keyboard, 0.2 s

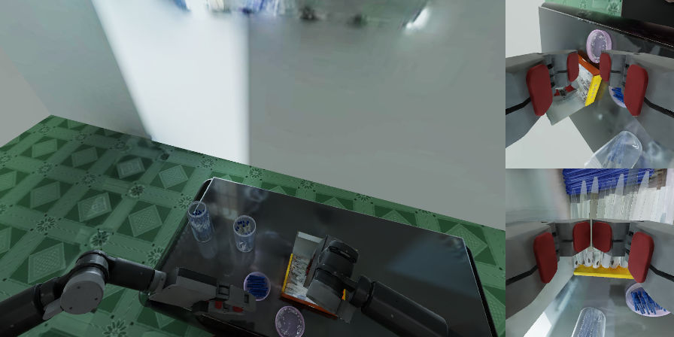R 210 884 305, 5 97 24, -47 23 -85, 5. L -9 769 170, 77 64 -4, -64 77 3, 34. Base. Camera 927, 0 74 67, 100 -1 0

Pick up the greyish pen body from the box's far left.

R> a2 w2 x1 L> x1
